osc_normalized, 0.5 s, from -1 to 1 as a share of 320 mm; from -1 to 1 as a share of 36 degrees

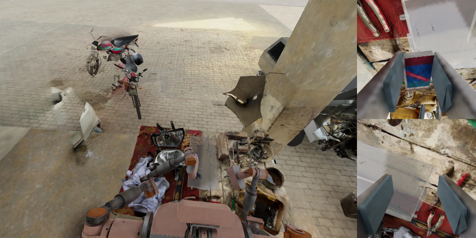R 409 -267 153, 20 19 -96, -93 -28 -25, 46. L 408 -35 192, -6 -27 -96, 98 -18 -1, 25. Camera -68 79 1250, 69 4 -72, 9 -100 3

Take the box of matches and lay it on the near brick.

[0.004, 0.285, 0.090, 0.138, 0.221, -0.416, -0.19, 0.000, 0.000, 0.000, 0.000, 0.000, 0.000, 0.45]
